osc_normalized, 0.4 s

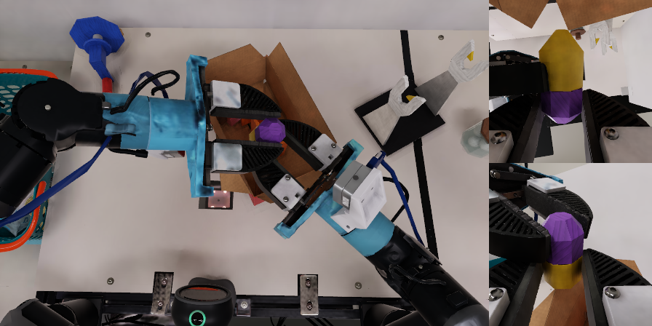R 266 -58 265, 66 75 12, 75 -65 -7, 34. L 267 -59 295, 12 -91 -41, 99 7 14, 33. Camera 110 -32 700, 27 1 -96, 1 -100 -1

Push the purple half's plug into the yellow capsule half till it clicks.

[0.004, -0.002, 0.005, 0.000, 0.000, 0.000, 1.00, 0.005, 0.006, -0.009, 0.000, 0.000, 0.000, 1.00]
